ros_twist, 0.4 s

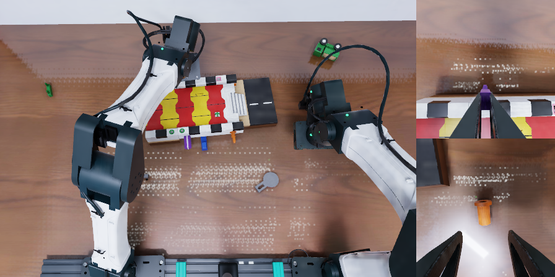R 330 -211 72, 29 0 -96, 2 -100 1, 52. L 525 124 101, 53 6 -85, 10 -100 -1, 10. Camera 54 30 794, 35 2 -93, 0 -100 -2

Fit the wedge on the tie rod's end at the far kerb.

right_twist: {linear: {x: 0.000, y: 0.000, z: 0.000}, angular: {x: 0.00, y: 0.00, z: 0.00}}
right_gripper: {position: 0.052}
left_twist: {linear: {x: -0.002, y: 0.001, z: -0.024}, angular: {x: -0.02, y: -0.01, z: 0.00}}
left_gripper: {position: 0.000}
